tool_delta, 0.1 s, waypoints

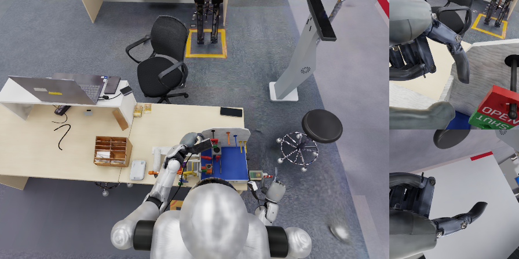R 389 1143 329, 6 51 86, 47 -77 43, 97, tips 54 88 122, 46 202 105, 15 109 55, -1 115 59, -24 114 57. L 32 1024 475, 63 77 11, -5 17 -98, 28, tips 41 -120 92, 44 -145 128, 17 -105 64, 1 -110 63, -23 -110 63. Camera 1316, -1 88 47, 100 1 0

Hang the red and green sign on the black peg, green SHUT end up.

L508496510501501500498t500500500i500500500
